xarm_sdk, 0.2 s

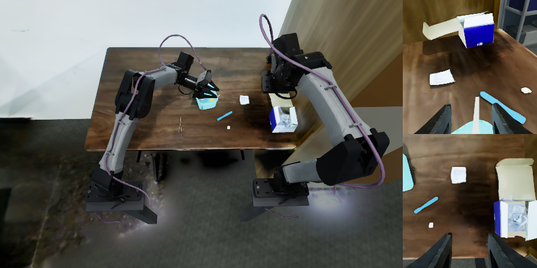R 305 -261 254, 47 -1 -88, -3 -100 0, 30. L 408 -84 94, -29 -92 -27, -95 31 -1, 34. Camera -197 1 867, 46 -2 -89, -3 -100 1
right.set_servo_cartesian([304.8, -260.5, 254.0, -179.7, -27.8, -1.7])
right.set_gripper_position(289)
left.set_servo_cartesian([408.5, -83.7, 94.4, -177.5, -74.1, -110.2])
left.set_gripper_position(318)

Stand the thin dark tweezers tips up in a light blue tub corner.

right.set_servo_cartesian([305.4, -248.6, 247.1, -180.1, -28.9, -4.0])
right.set_gripper_position(299)
left.set_servo_cartesian([409.2, -78.5, 115.8, -177.2, -73.7, -109.7])
left.set_gripper_position(320)
